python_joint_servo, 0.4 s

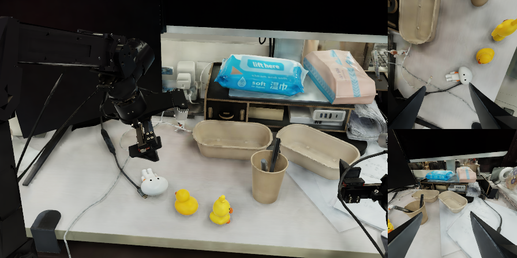R joints 3 2 1 -4 -8 2, 246 -266 154, 97 19 -13, 18 -98 -6, 87. L joints -21 97 74 -46 8 55, 354 137 111, 24 -27 -93, -96 -23 -18, 84. Camera -342 14 610, 83 4 -55, 5 -100 0
right.servo_j([0.047, 0.041, 0.018, -0.069, -0.131, 0.040])
right.gripper.move(0.087)
left.servo_j([-0.374, 1.691, 1.298, -0.806, 0.139, 0.956])
left.gripper.move(0.084)

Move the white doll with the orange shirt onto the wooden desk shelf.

left.servo_j([-0.438, 1.700, 1.306, -0.874, 0.041, 1.211])
left.gripper.move(0.085)
